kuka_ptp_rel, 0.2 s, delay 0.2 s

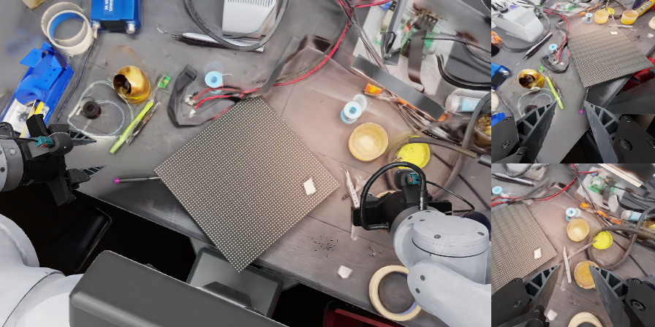R joints 12 -18 -56 -136 97 17 -40, 300 -180 124, 43 16 -89, 44 -90 5, 44. L joints 163 -59 -129 -134 -8 20 -45, 178 287 125, 46 -35 -82, -68 -73 -7, 45. Camera 106 -15 874, 20 8 -98, 38 -93 0

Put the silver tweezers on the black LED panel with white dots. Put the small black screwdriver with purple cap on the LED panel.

R: PTP_REL {A1 -0.40, A2 -5.01, A3 1.84, A4 3.44, A5 5.66, A6 4.11, A7 0.94}
R: GRIP(44.3)
L: PTP_REL {A1 -1.11, A2 4.49, A3 2.66, A4 0.12, A5 2.41, A6 2.98, A7 -0.34}
L: GRIP(44.4)
